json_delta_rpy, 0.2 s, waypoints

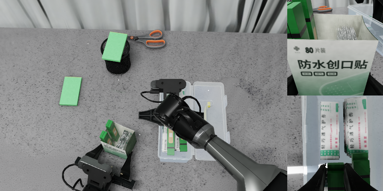R 343 -40 50, 35 -4 -94, 0 -100 5, 20. L 241 111 32, 92 -33 -21, -34 -94 -1, 76. Camera 3 5 859, 45 4 -89, 4 -100 -2

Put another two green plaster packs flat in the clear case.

{"right": {"position": {"x": -5.5, "y": 3.5, "z": 8.6}, "rotation": {"roll": 2.0, "pitch": 0.5, "yaw": -0.1}, "grip": 0.32}, "left": {"position": {"x": 0.0, "y": 0.0, "z": 0.3}, "rotation": {"roll": -0.1, "pitch": 0.0, "yaw": 0.0}, "grip": 0.74}}
